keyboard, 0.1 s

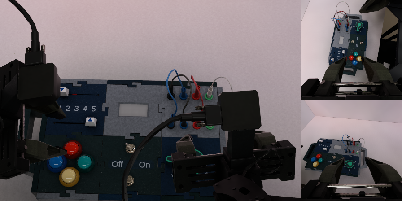R 94 563 213, -9 70 71, 99 0 12, 67. L -134 566 221, 54 84 7, 12 0 -99, 49. Camera 757, 0 90 44, 100 0 0

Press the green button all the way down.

esc
